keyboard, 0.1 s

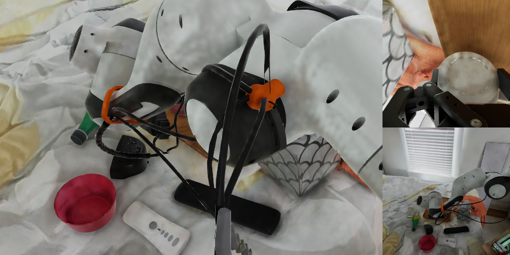R -77 832 677, 70 72 5, -52 45 72, 75. Camera 862, -15 79 60, 98 18 0

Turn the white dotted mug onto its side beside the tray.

> z14
